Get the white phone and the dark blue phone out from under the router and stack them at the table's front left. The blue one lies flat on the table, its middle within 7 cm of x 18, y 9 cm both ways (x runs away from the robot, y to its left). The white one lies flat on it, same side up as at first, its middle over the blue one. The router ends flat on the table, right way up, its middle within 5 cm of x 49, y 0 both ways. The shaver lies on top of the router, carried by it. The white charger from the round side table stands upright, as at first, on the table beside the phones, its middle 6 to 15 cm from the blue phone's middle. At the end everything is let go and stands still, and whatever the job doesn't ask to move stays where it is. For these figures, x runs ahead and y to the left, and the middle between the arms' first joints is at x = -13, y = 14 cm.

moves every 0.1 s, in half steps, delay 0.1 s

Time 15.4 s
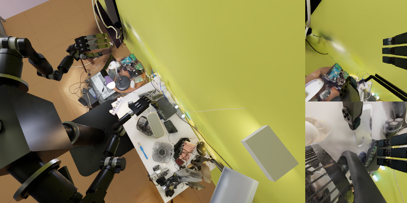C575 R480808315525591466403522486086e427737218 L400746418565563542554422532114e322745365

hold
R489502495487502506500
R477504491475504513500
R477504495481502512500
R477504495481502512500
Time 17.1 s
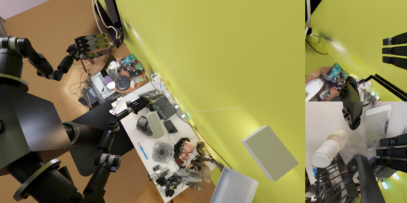C575 R471813310512582444401506488086e420733222 L400746418565563542554422532114e322745365

R497490498
R498476499
R498474499
R498474499
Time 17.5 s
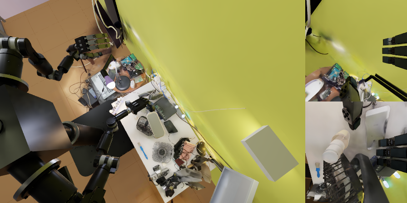C575 R470810309511582444401506489086e419734220 L400746418565563542554422532114e322745365

R500482500
R500494500
hold
hold
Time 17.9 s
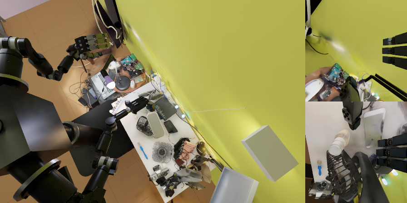C575 R470807309511582444401505489086e419735218 L400746418565563542554422532114e322745365

hold
R505504510506486499500
R511510521511474497500
R510510511508480498500
R512510512510478499500
R513512517514468499500
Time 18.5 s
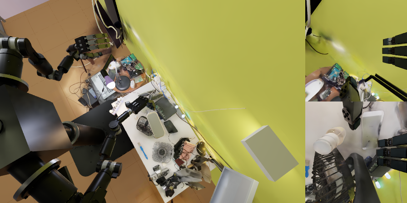C575 R471809314519587454404507473086e426739211 L400746418565563542554422532114e322745365

R514514508514464497500
R519514500513466498500
R515510495508476498500
R512506491504486498500
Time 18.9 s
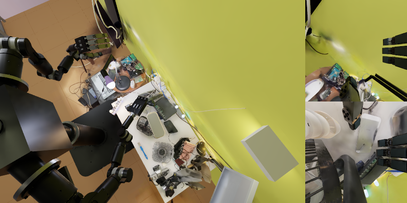C575 R474812314528590468413511453086e440742202 L400746418565563542554422532114e322745365

R505510496503494499500
R504518498
R502518501
R501508503
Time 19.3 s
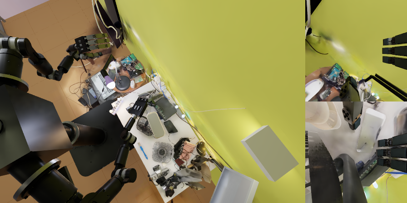C575 R474815314529591470414511450086e445742200 L400746418565563542554422532114e322745365

R500504500
R500506500
R500506500
R501504498
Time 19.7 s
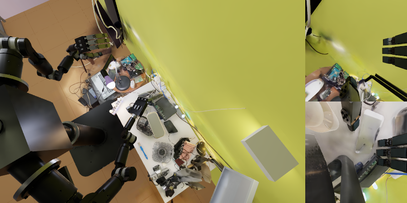C575 R474815315528592472414511450086e445742202 L400746418565563542554422532114e322745365

R501504498
R501506498e488502500
R502504497e488502500
R500504496
